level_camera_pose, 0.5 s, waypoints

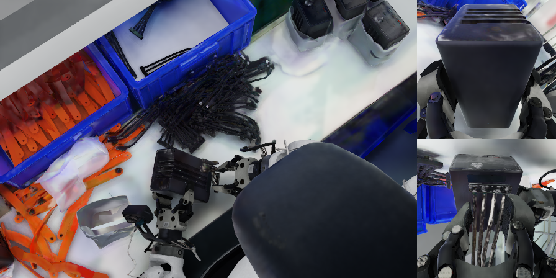R 25 1201 249, -75 66 2, -1 2 -100, 39. L -77 1209 238, 12 -1 99, 76 -64 -9, 77. Camera 1298, 0 96 28, 100 0 0
R506800312425566502499502400039 L481802310512499599576436491077

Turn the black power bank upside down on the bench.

R502804313426567504497502400000 L480803309512501599576436492036
